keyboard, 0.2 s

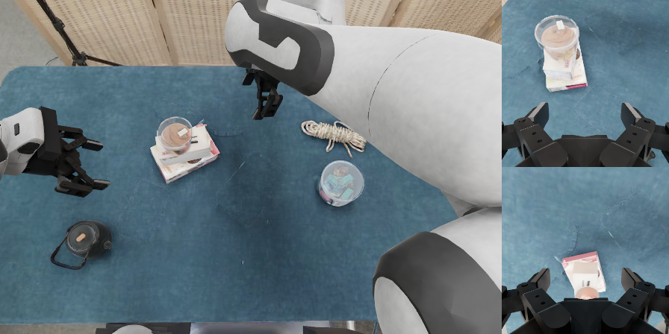R 7 649 416, -33 94 -8, 25 0 -97, 85. L -311 671 266, 56 82 15, 32 -4 -95, 85. Camera 850, 1 93 36, 100 -1 0

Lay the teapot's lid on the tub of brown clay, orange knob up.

R> d23 r19 w6 l1 L> a19 s32 k4 q6 j8
